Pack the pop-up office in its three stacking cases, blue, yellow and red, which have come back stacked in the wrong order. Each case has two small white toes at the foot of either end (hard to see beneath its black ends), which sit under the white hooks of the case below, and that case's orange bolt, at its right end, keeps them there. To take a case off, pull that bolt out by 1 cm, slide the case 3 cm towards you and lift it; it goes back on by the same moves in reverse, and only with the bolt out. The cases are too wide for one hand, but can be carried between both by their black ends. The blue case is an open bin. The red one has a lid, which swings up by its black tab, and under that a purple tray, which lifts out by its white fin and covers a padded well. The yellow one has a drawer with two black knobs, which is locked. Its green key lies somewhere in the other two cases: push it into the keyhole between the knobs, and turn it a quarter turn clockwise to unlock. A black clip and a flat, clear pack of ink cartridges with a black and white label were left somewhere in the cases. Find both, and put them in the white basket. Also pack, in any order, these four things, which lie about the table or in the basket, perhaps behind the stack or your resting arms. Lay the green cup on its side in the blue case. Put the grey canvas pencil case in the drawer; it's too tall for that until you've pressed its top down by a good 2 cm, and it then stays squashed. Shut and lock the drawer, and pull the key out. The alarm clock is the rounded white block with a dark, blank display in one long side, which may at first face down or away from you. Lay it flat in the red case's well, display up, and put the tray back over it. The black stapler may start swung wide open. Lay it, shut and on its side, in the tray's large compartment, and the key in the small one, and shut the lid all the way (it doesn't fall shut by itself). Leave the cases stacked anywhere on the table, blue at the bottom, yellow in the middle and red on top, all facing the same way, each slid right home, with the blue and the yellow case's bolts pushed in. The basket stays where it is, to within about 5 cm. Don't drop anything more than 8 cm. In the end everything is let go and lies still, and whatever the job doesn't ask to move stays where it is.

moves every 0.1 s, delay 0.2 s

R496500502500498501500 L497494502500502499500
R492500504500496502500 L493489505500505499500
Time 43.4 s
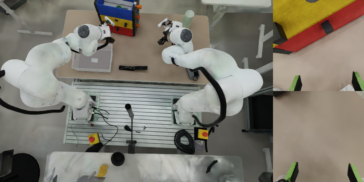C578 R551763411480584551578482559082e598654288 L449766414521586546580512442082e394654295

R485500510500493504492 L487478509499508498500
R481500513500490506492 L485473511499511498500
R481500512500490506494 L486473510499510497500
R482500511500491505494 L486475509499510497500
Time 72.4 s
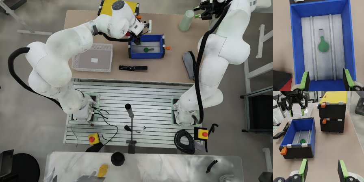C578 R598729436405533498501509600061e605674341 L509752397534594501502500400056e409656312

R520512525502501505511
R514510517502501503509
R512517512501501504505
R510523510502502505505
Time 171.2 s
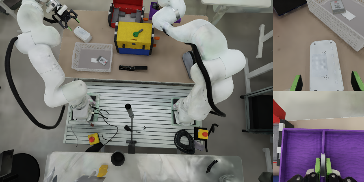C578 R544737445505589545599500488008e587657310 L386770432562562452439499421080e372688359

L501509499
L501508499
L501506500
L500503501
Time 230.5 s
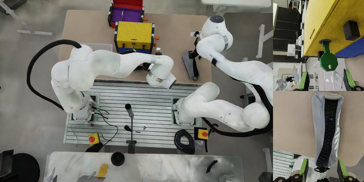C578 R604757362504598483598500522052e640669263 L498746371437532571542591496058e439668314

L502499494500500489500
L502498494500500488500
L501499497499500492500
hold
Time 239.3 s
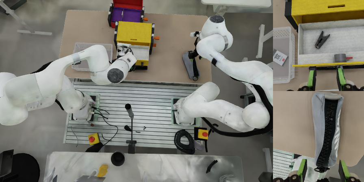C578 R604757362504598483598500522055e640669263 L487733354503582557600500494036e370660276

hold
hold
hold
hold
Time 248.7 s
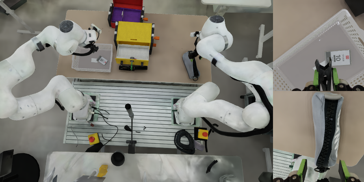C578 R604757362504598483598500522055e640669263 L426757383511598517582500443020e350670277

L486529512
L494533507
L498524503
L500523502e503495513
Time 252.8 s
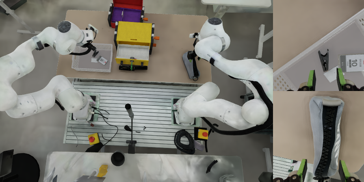C578 R604765363503598482598501521055e638667266 L420766388512598517583500444036e349670281

R501509501
R501502501
R502502501
R501501501500500499460
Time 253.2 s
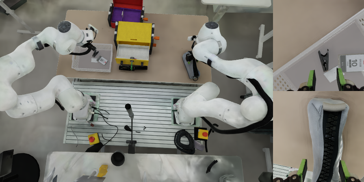C578 R604771363503598483598501521055e637666268 L420766388512598517583500444036e349670281

R501500501500500499460
R501500500500500500460
R501500501500500500460
R501500500500500500468
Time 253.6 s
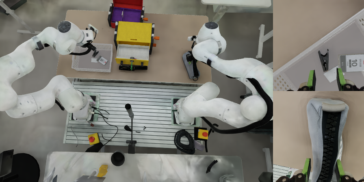C578 R604772363503598483598500521033e637665268 L420766388512598517583500444036e349670281

R500500500500500500478
R500500500500500500487
R500500500500500500488
R500500500500500500488
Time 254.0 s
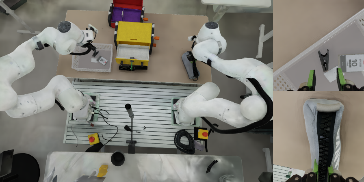C578 R605772363503598483598500521012e637665268 L420766388512598517583500444036e349670281

R500500500500500500488
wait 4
R500498500
R500496500
R500487500
R500479499
R500465499
R500457499
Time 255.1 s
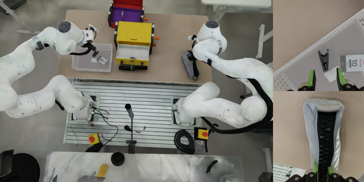C578 R605769364504598483598500521012e637666268 L420766388512598517583500444036e349670281

R500470499
R500490498
R500505498
hold
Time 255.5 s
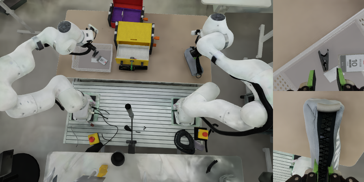C578 R605756363503598483598500521012e637667264 L420766388512598517583500444036e349670281

hold
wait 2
R494495500500498500490 L499493502
R489489500500496500490 L498486505
R475476501500491500490 L497468511
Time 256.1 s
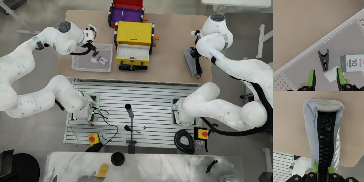C578 R604756364503598483598500522012e637667265 L420765389512598518583500444036e349670281

R466467501500488500490 L496456515501500500500
R458461502499486500490 L494447518
R459461502499486500490 L494448517500500499500
R459461503499486500490 L495448517
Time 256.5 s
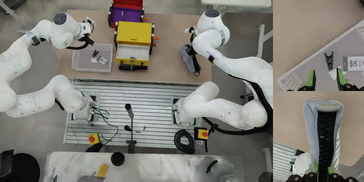C578 R592745365506599485593500538012e636665268 L418750396512597520584501445036e348670282

R460460501500486500490 L495448518500501499500
R459461501499486500490 L495448518
R459461502499485500490 L495448519501501499500
R459461503499485499490 L494448519
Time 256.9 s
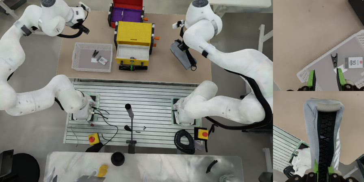C578 R577731366509599486584500554012e632662275 L416731403513597520584500445036e349669285

R459461502500486499490 L495448518
R464469501499488500490 L497469509
R468478501499489500490 L500490502
R472484502499491500490 L500505497
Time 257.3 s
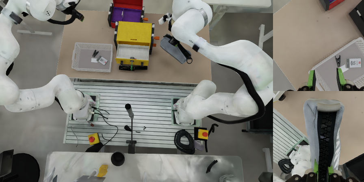C578 R560715368513599489570499571012e623657284 L414710411514597522583501445036e352666289

R468487502500491500490
R466489501499490500490 L500498498
R467492501499490500490 L500499498
R467496502500491500490
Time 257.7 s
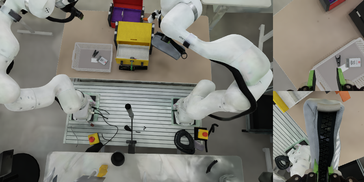C578 R545709370514599490557500582012e614655290 L414710411514597521583500445036e353665291

R466499502500491500490
R464503502500490500490
R477502501500494500490
R478501502500495501490
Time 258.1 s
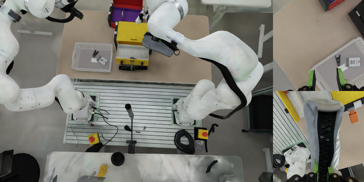C578 R533708371516598492546500589012e605654294 L414709411514597521583500444036e353665290

R474501501499493501490
R462504502500491500490
R474504501500494499490
R477501501500494501490
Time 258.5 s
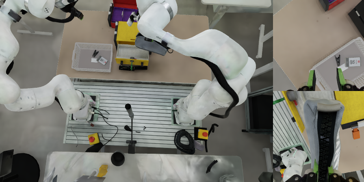C578 R522710372516599494536500593012e598654297 L414709411514597521583500444036e353665290

R475500501499492502490
R462504502500491500490
R473505502500494499490
R476503502500494500490
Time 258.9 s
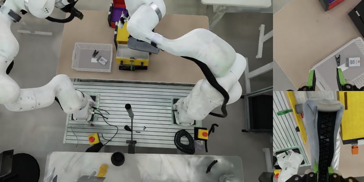C578 R511711373516599496526500597012e590655300 L414710411514597521583500444036e353665290

R476503500499492501490
R468507501500492500490
R478518501500496500490
R493520501
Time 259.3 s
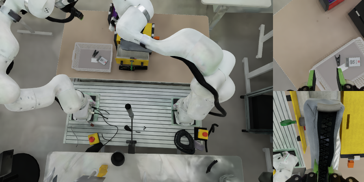C578 R497715374518598498513500599012e580657303 L414710411514597521583500444036e353665290

R502520499
R500518499
R499514499
R499511499
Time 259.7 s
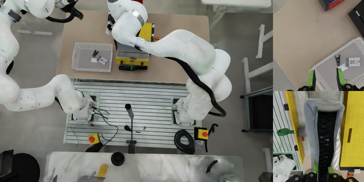C578 R496722375517598498513500599012e577658304 L414710411514597521583500444036e353665290

R500508499
R500507499
R500507499
R500507499
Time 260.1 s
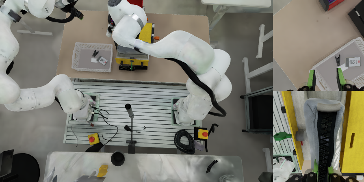C578 R495727375517598498513500599012e577658304 L414710411514597521583500444036e353665290

R500507499
R500504499
hold
hold
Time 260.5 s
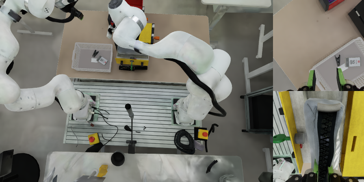C578 R495730375517598498513500599012e577658304 L414710411514597521583500444036e353665290

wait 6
R501502500
R501503500
R501508501
R501511501500499499490
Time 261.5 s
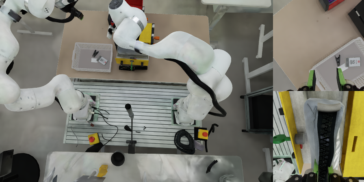C578 R496730374517599498513500599012e578658303 L414710411514597521583500444036e353665290

R501516501
R500518501
R499520501
R500520501
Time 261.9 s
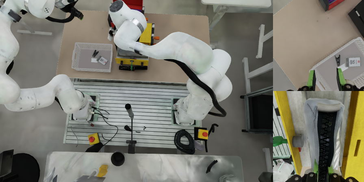C578 R496735374518598498512500599012e578658304 L414710411514597521583500444036e353665290

R501520501
R501519501
R500516500
R500513500
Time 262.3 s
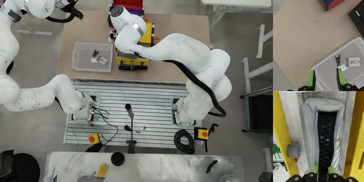C578 R496744375517598498512500599012e577658304 L414710411514597521583500444036e353665290

R500511500
R501513500
R501514500
R501513501
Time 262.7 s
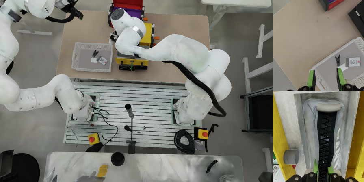C578 R496748375517598498512500599012e577658304 L414710411514597521583500444036e353665290

R501511501
R501511501
R501511500
R501511500
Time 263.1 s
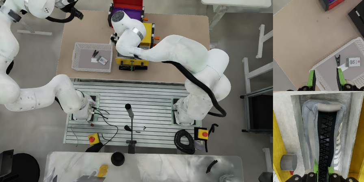C578 R496751375517598498512500599012e576658304 L414710411514597521583500444036e353665290

R501509500
R501506500
R501504500
R501504500
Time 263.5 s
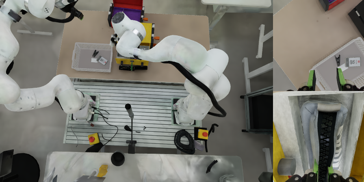C578 R496753375517598498512500599012e576659305 L414710411514597521583500444036e353665290

R501504500
R501504500
R501504500
R501504500
R501504500500500500520
R501504500500500500520
R501504500500500500520
R500501500500500500511
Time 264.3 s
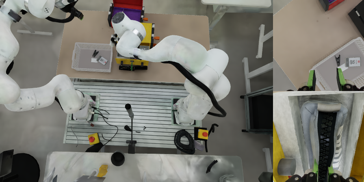C578 R496753375517599498512500599022e576659305 L414710411514597521583500444036e353665290

R499491500
R500484500
R501465500
R501453500
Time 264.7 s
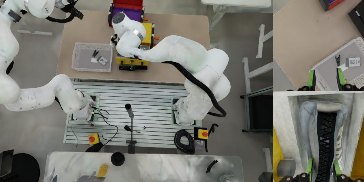C578 R496751375517599498512500599033e577658304 L414710411514597521583500444036e353665290

R500459495502505501500
R500475490504510503500
R500493486506514505500
R501496485507516506500
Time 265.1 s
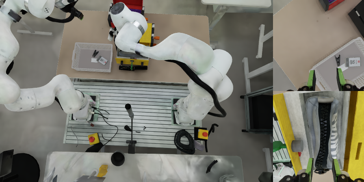C578 R495736374515599499517498598033e580657303 L414710411514597521583500444036e353665290

R501496484507516506500
R500497484508516506500
R500497485508516507500
R501498484508516507500
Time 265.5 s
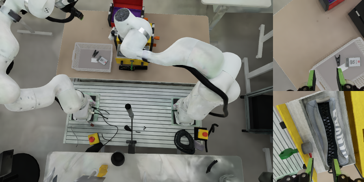C578 R495733367507599507543490590033e589655297 L414710411514597521583500444036e353665290

R501500485507516506500
R500501485507516506500
R499502486508516506500
R501502486508516507500
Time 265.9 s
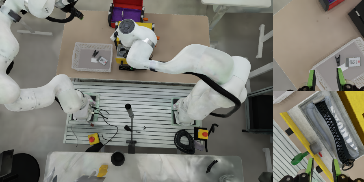C578 R494732361502599517564486575033e598654292 L414710411514597521583500444036e353665290

R501504486508516506500
R501506487507516506500
R500507488507516506500
R500508488508516507500
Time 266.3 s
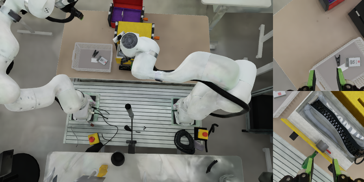C578 R494733355499596527580485558033e603654288 L414710411514597521583500444036e353665290

R501509488508517507500
R500510487508516506500
R500510488507516506500
R500510488508516507500
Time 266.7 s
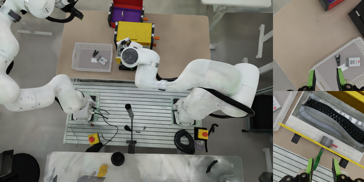C578 R494736350498593538593488535033e605654285 L414710411514597521583500444036e353665290

R501506493505509504500
R501505494504508503500
R500504495504511504500
R500506492505510503500
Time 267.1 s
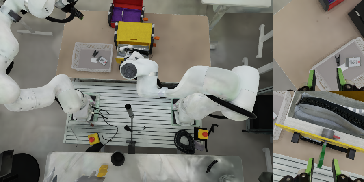C578 R493739346499589546598492516033e605654282 L414710411514597521583500444036e353665290

R500505494503505502500
R501502499502505502500
R500503497503506503500
R500505494504507502500
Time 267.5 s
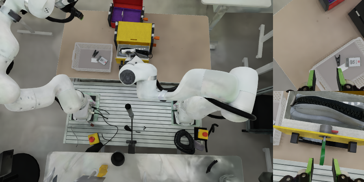C578 R493741343502586550600496504033e604654280 L414710411514597521583500444036e353665290

R500506494503507502500
R500504497502506502500
R499501499501503501500
hold
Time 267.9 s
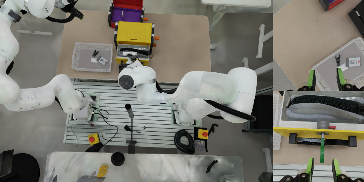C578 R493743341504584554600500493033e603654280 L414710411514597521583500444036e353665290

hold
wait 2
R499505503
R499510506
R499518512
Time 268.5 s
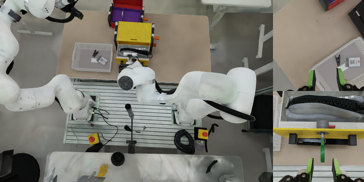C578 R493743341504584554600499493033e602654280 L414710411514597521583500444036e353665290

R500523515
R500517511
R499508505
hold
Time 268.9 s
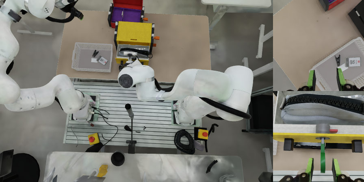C578 R493750346505584554600499493033e600654282 L414710411514597521583500444036e353665290

R500500500
R501501500501500500468
R501501500501500500468
R501501500500500500471
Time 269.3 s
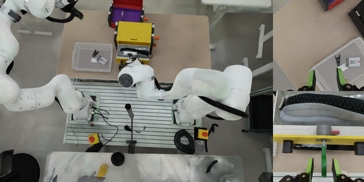C578 R493751346504584554600499493031e599654282 L414710411514597521583500444036e353665290

R500500500500500501481
R500500500500500501491
R500500499500500500492
R500500500500500500492
